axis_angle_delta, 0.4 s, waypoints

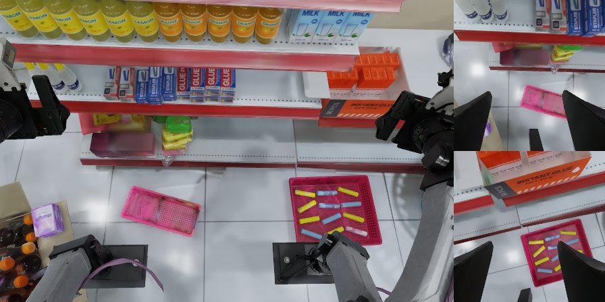R 270 -394 648, 79 -16 -60, -25 -97 -7, 72. L 277 323 685, 79 0 -61, 2 -100 3, 79. Camera 9 -3 1184, 35 -5 -94, -2 -100 4

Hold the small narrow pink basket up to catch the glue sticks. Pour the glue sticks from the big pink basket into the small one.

right position: -0.6 -3.0 -5.1; rotation: 0.67 0.25 -0.70 7.4; gripper: 7.2
left position: 0.7 0.8 -5.7; rotation: -0.02 0.17 -0.99 2.4; gripper: 7.2
